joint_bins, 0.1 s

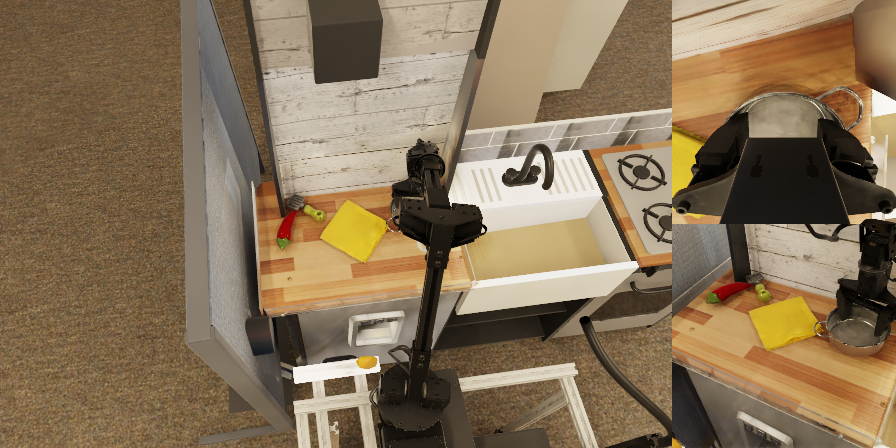R joints -12 32 -1 -1 56 0, 384 -82 32, 2 -1 -100, -17 -99 1, 55. Camera -161 122 913, 50 -4 -86, -9 -100 -1

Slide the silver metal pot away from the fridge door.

129 130 124 128 130 129 253
